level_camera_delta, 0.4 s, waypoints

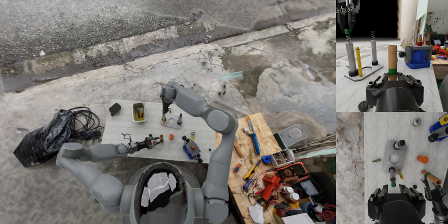R -16 1135 491, -16 99 0, 0 0 -100, 34. L -33 1268 316, 92 21 33, 34 -1 -94, 25. Camera 1553, 1 92 39, 100 -1 0

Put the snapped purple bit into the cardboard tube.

R516469481501500499501 L500500500500500500475
